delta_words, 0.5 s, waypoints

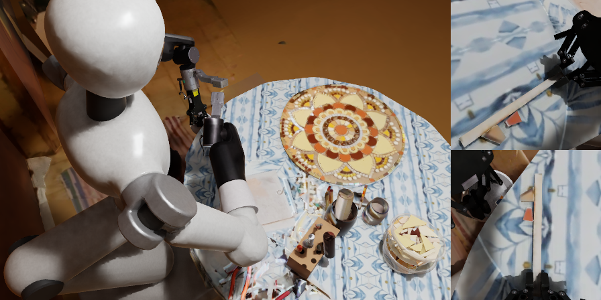R -31 1192 795, 4 87 49, 100 -1 -7, 8. L -100 1223 889, 18 79 -59, -57 -40 -71, 5. Camera 1208, 0 85 53, 100 0 0

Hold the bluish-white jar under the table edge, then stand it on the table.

R left 6 up 1 away 1 tipaway 0 close 8 L right 2 up 1 away 4 tipaway 0 close 5
